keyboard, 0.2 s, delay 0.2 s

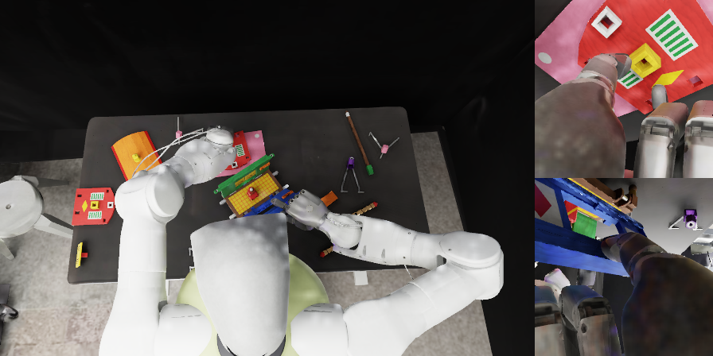R 49 1074 281, -54 78 31, 46 59 -67, 16, tips -39 -81 197, -36 -103 195, -20 -74 103, 1 -77 96, 20 -84 87. L -118 1169 520, -2 100 -5, -27 5 96, 33, tips -46 72 200, -44 113 200, -20 74 102, 0 76 96, 18 82 86. Camera 1217, 1 94 33, 100 -1 0

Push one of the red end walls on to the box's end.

R> x16 L> d1 f2 s1 z2
